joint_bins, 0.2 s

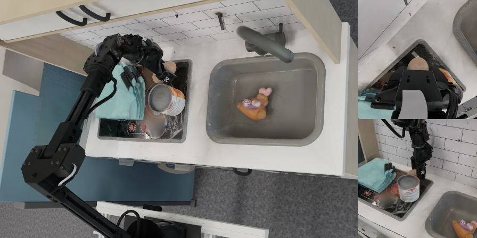R joints 4 29 -2 0 66 47, 378 22 99, -5 -2 -100, -68 -73 5, 38. Camera 146 -501 770, 14 57 -81, 9 -82 -56

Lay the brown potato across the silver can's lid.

127 114 134 129 140 129 164
